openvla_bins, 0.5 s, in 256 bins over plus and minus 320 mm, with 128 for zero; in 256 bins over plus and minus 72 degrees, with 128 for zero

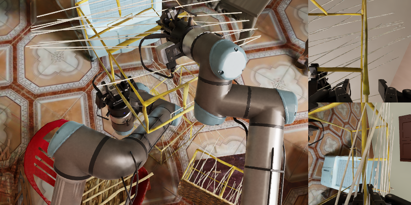R 22 -211 1033, -43 -42 80, -26 -79 -55, 9. L -117 -64 1124, -2 -48 -87, -86 45 -24, 56. Camera 1936, 0 -48 -88

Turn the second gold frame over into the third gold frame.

128 128 128 128 128 128 0 128 128 129 128 128 128 0
